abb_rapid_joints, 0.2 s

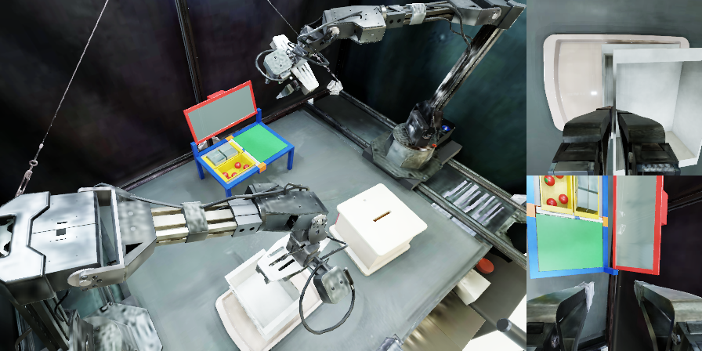R joints -35 -9 15 -16 53 -36, 276 -150 261, 49 30 -82, 85 8 53, 45. L joints -12 17 7 -3 77 76, -87 102 108, -1 19 -98, -3 98 19, 2. Camera -246 265 681, 53 -38 -76, -59 -81 0
T_ROB_R: MoveAbsJ [-34.5,-9.2,14.8,-16.5,52.7,-36.4], vmax, fine, tool0;
T_ROB_R: g_MoveTo 44.9;
T_ROB_L: MoveAbsJ [-12.3,17.1,6.8,-3.4,76.7,76.0], vmax, fine, tool0;
T_ROB_L: g_MoveTo 2.3;

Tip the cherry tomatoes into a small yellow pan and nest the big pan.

T_ROB_R: g_MoveTo 44.6;
T_ROB_L: MoveAbsJ [-12.4,17.1,6.4,-3.1,76.4,76.3], vmax, fine, tool0;
T_ROB_L: g_MoveTo 0.0;
